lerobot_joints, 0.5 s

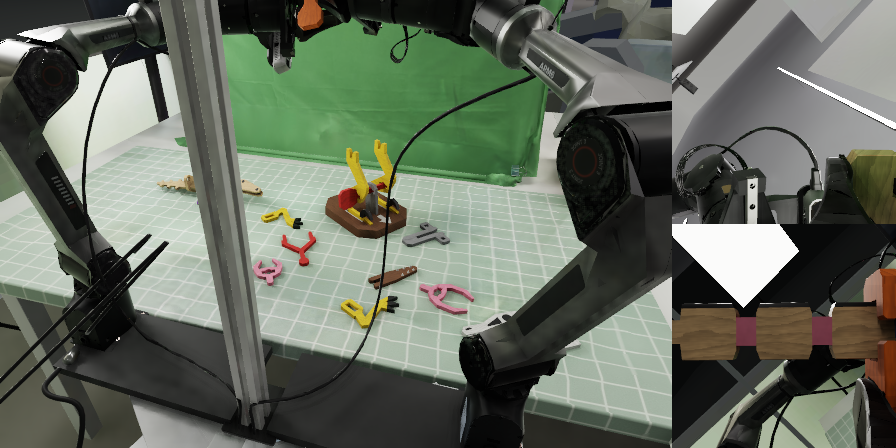R joints 30 69 -76 87 46 -39, 205 10 494, 21 97 7, 74 -11 -66, 8. L joints -17 83 -83 -91 61 -48, 298 5 457, 23 -97 4, 67 18 72, 24. Camera -390 -207 531, 81 25 -54, 29 -96 0
{"right_j1.pos": 30.4, "right_j2.pos": 69.3, "right_j3.pos": -76.1, "right_j4.pos": 86.6, "right_j5.pos": 46.4, "right_j6.pos": -39.0, "right_grip.pos": 8, "left_j1.pos": -16.9, "left_j2.pos": 82.8, "left_j3.pos": -82.5, "left_j4.pos": -91.2, "left_j5.pos": 60.8, "left_j6.pos": -48.4, "left_grip.pos": 24}

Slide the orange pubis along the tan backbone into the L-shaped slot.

{"right_j1.pos": 28.4, "right_j2.pos": 71.0, "right_j3.pos": -75.5, "right_j4.pos": 88.0, "right_j5.pos": 47.6, "right_j6.pos": -41.2, "right_grip.pos": 0, "left_j1.pos": -16.4, "left_j2.pos": 83.3, "left_j3.pos": -83.0, "left_j4.pos": -91.6, "left_j5.pos": 61.6, "left_j6.pos": -48.8, "left_grip.pos": 0}
